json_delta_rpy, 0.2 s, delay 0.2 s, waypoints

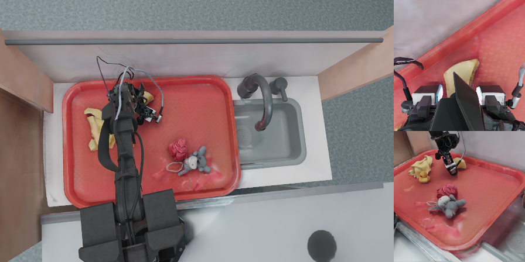R 310 43 84, 16 -8 -98, -47 -88 -1, 46. Camera 153 2 760, 14 -16 -98, -1 -99 16

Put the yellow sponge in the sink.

{"arm": {"position": {"x": 0.0, "y": 0.0, "z": -8.0}, "rotation": {"roll": -0.2, "pitch": 1.4, "yaw": -0.3}}}
